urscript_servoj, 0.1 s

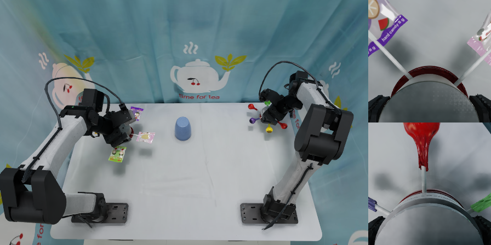R joints -15 114 85 -55 -17 -64, 396 -367 70, 18 26 -95, 76 -65 -3, 65. L joints -3 78 58 -53 21 53, 278 235 134, 24 -36 -90, -86 -51 -3, 65. Camera -106 -8 874, 50 1 -87, 0 -100 -1
servoj([-0.2661, 1.9924, 1.4917, -0.9602, -0.3006, -1.1137]) # right
rq_move(51) # right
servoj([-0.0546, 1.3672, 1.0056, -0.9189, 0.3614, 0.9264]) # left
rq_move(52) # left

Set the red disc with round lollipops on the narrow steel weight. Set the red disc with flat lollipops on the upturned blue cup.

servoj([-0.1956, 1.8406, 1.5571, -1.1158, -0.3034, -1.0281]) # right
rq_move(180) # right
servoj([-0.2644, 1.4258, 1.1892, -0.9887, 0.2924, 0.6613]) # left
rq_move(180) # left
